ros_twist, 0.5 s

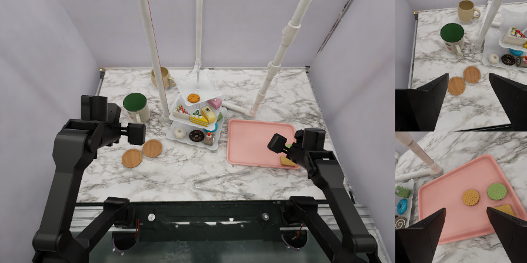R 237 -297 111, 65 7 -76, -33 -87 -36, 63. L 239 280 256, 60 -6 -79, -11 -99 0, 62. Camera -106 44 850, 49 -1 -87, -1 -100 0

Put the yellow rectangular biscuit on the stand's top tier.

right_twist: {linear: {x: -0.054, y: -0.076, z: -0.039}, angular: {x: -0.60, y: 0.06, z: 0.28}}
right_gripper: {position: 0.067}
left_twist: {linear: {x: 0.000, y: 0.000, z: 0.000}, angular: {x: 0.00, y: 0.00, z: 0.00}}
left_gripper: {position: 0.062}
